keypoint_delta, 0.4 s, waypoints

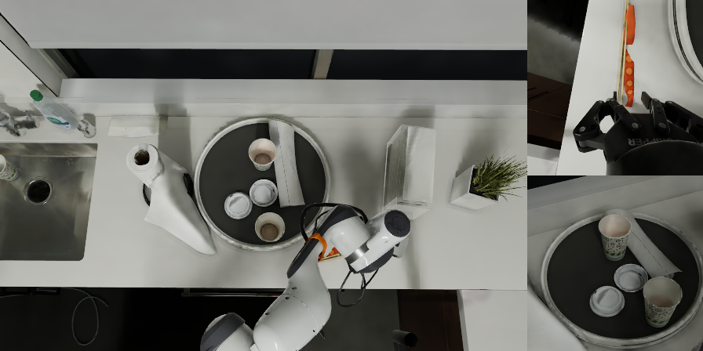R 292 1350 172, -8 100 -2, -31 -1 95, 58. Camera 1389, 0 96 28, 100 0 0

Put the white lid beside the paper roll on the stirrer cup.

R413385525508500497504501505
